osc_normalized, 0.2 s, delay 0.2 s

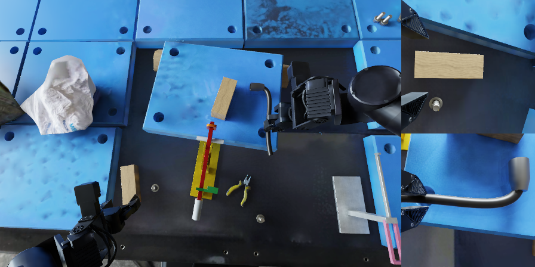R 352 -186 104, 1 11 -99, -1 -99 -11, 16. L 97 302 53, 34 7 -94, 22 -98 0, 80. Camera 161 19 764, 24 4 -97, 4 -100 -4

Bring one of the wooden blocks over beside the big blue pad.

[0.030, 0.004, -0.070, -0.004, 0.010, -0.006, 1.00, 0.000, 0.000, 0.000, 0.000, 0.000, 0.000, -0.55]
